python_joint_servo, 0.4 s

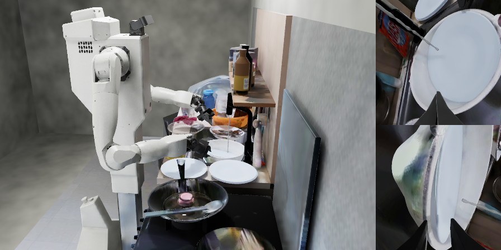R joints -5 -31 43 103 66 11 30, 476 31 188, 47 67 -58, 32 48 82, 24. L joints -16 45 0 -104 -7 -26 48, 472 284 276, 43 -78 -45, -76 -6 -64, 0. Camera 548 -1750 1010, -10 93 -34, 99 11 0
right.servo_j([-0.094, -0.545, 0.759, 1.796, 1.146, 0.190, 0.518])
right.gripper.move(0.024)
left.servo_j([-0.287, 0.784, 0.004, -1.807, -0.131, -0.455, 0.830])
left.gripper.move(0.000)

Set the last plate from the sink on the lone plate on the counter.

right.servo_j([-0.116, -0.513, 0.769, 1.766, 1.153, 0.188, 0.524])
right.gripper.move(0.025)
